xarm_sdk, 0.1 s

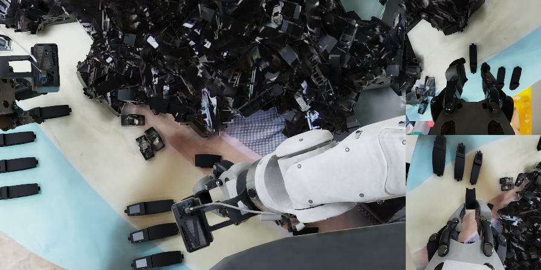R 313 17 51, 9 53 -84, 95 21 23, 22. L 503 276 46, 0 -42 -91, -100 0 0, 31. Camera 173 47 990, 25 -4 -97, -15 -99 0
right.set_servo_cartesian([313.3, 16.6, 50.5, 164.4, -29.2, 110.1])
right.set_gripper_position(152)
left.set_servo_cartesian([502.7, 276.2, 45.7, -179.9, -24.8, -90.2])
left.set_gripper_position(222)

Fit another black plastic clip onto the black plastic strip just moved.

right.set_servo_cartesian([309.2, 22.9, 47.4, 163.6, -30.0, 105.0])
right.set_gripper_position(0)
left.set_servo_cartesian([502.9, 276.3, 45.9, -179.9, -24.8, -90.1])
left.set_gripper_position(228)
